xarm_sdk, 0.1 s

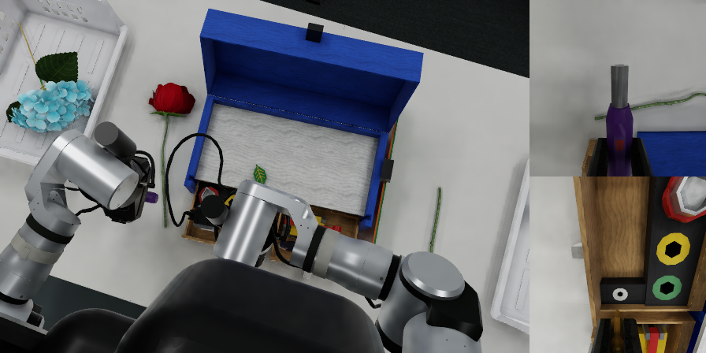R 232 33 91, -1 1 -100, 100 9 -1, 13. L 241 271 117, 1 -2 -100, 100 9 0, 21. Camera 168 -9 1071, 19 6 -98, 30 -95 0
right.set_servo_cartesian([232.3, 32.6, 91.5, -179.7, -0.3, 95.1])
right.set_gripper_position(119)
left.set_servo_cartesian([241.0, 271.1, 117.1, 179.8, 1.0, 95.1])
left.set_gripper_position(192)

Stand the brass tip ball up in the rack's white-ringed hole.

right.set_servo_cartesian([234.6, 30.6, 85.7, -179.9, -0.1, 95.1])
right.set_gripper_position(0)
left.set_servo_cartesian([241.0, 270.8, 117.0, 179.8, 1.0, 95.1])
left.set_gripper_position(0)
